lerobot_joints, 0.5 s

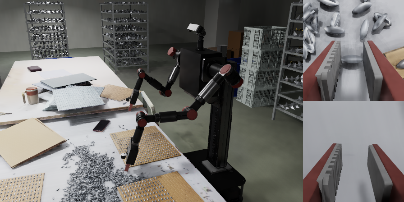R joints 122 -101 -86 -98 -19 109 9, 432 -294 104, 33 -11 -94, -30 -95 0, 21. L joints -134 -89 109 -45 -15 69 5, 635 368 22, 29 -9 -95, -30 -95 0, 18. Camera 938 1617 888, -32 -88 -34, -94 34 0
{"right_j1.pos": 122.2, "right_j2.pos": -100.7, "right_j3.pos": -86.0, "right_j4.pos": -97.5, "right_j5.pos": -18.6, "right_j6.pos": 108.8, "right_j7.pos": 8.9, "right_grip.pos": 30, "left_j1.pos": -134.2, "left_j2.pos": -89.2, "left_j3.pos": 108.8, "left_j4.pos": -44.6, "left_j5.pos": -15.0, "left_j6.pos": 69.2, "left_j7.pos": 5.4, "left_grip.pos": 26}

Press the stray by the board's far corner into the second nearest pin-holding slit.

{"right_j1.pos": 122.2, "right_j2.pos": -100.7, "right_j3.pos": -86.0, "right_j4.pos": -97.3, "right_j5.pos": -18.4, "right_j6.pos": 108.8, "right_j7.pos": 8.7, "right_grip.pos": 30, "left_j1.pos": -114.5, "left_j2.pos": -92.6, "left_j3.pos": 112.3, "left_j4.pos": -82.9, "left_j5.pos": -2.0, "left_j6.pos": 81.7, "left_j7.pos": -8.1, "left_grip.pos": 21}
